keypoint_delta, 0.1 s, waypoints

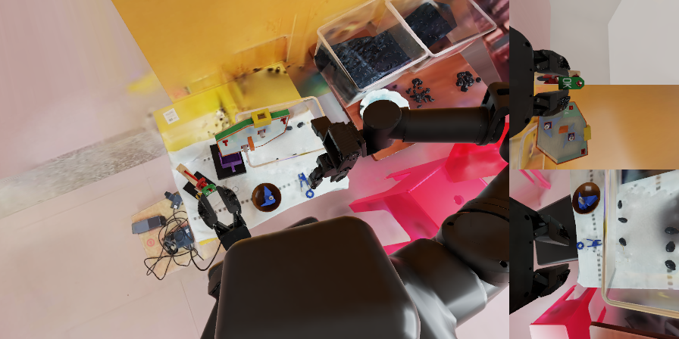R 237 793 176, 7 98 -19, 95 -1 30, 47. L -112 653 114, -45 -41 79, 87 -1 49, 34. Camera 900, 1 96 27, 100 -1 0

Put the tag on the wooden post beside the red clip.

R501501500494498498503500501 L497501503471501484529500517
